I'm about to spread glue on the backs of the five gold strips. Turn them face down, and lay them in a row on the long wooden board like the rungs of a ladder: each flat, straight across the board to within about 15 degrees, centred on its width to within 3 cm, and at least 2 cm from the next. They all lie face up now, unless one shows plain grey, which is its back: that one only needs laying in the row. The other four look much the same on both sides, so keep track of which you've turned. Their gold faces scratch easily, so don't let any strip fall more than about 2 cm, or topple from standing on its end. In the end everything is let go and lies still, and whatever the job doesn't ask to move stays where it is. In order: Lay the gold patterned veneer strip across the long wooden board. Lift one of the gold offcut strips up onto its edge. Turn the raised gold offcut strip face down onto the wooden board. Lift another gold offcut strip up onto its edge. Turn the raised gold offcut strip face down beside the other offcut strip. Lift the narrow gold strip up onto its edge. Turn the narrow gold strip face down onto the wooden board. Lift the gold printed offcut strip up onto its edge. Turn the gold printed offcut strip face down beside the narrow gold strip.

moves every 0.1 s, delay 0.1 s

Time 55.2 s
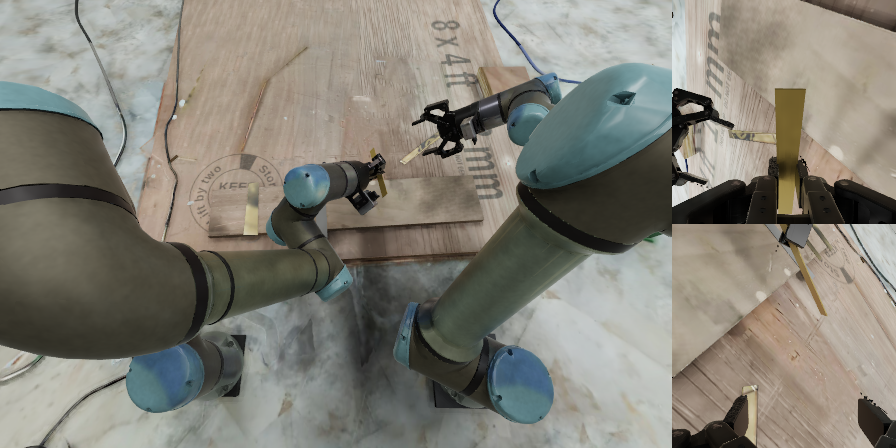C569 R556675381426567511452437562087 L527669350552569551434570473016

R509509507496502485500 L491510490503503515490
R510509508497503485500 L491510490503503515490
R509509508497503485500 L491510491504503515490
R509509508497503485500 L490510491504503515490
R509508508497502485500 L490510491504503515490
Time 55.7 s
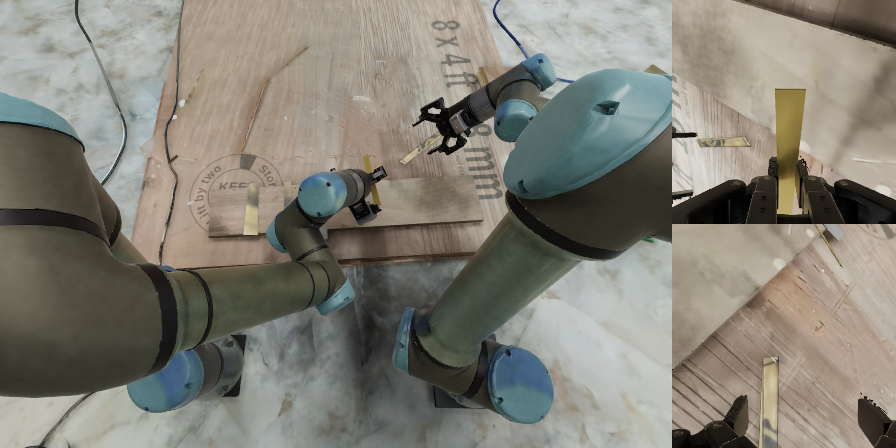C569 R560679384445583509442454567087 L523674346537576552418554480016

R510510507497503485500 L490511491503503516490
R510510507497503485500 L491511491503503515490
R509511507497503485500 L491511491503503515490
R509511507497503486500 L492510491504503514490
R505508505498502491500 L494507494502502510490
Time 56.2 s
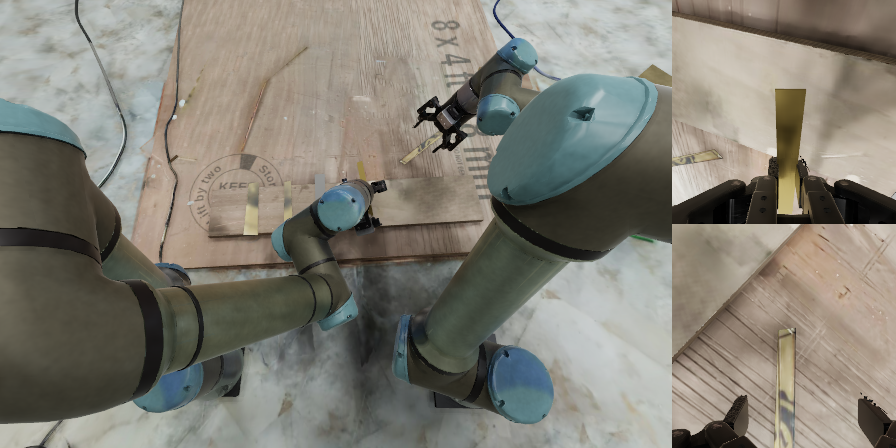C569 R565684387466594507436472572087 L518678342521581555407534486016

R505507505498502492500 L495506495502502509490
R505507505498501491500 L495507495502501509490
R506508505497502490500 L495507494503502510490
R505507504498502491460 L495508495502501509490
R505507504498502492460 L495508495502502509490
